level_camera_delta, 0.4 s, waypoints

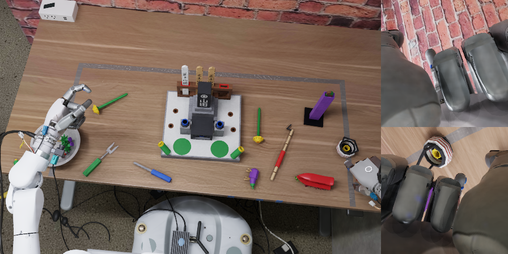R 529 1251 347, 15 98 16, 18 13 -98, 36, tips -26 -141 240, -23 -186 241, -2 -142 143, 18 -144 136, 36 -150 126. L -293 1031 522, 95 -17 28, -20 35 92, 35, tips -48 141 232, -46 183 233, -14 143 136, 7 145 130, 26 151 122. Camera 1352, 0 92 38, 100 0 0

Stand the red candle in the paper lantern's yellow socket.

R525513506509473450492t501497499i501504499m500500500r500500500 L500500500500500500501i500500500m500500500l500500500
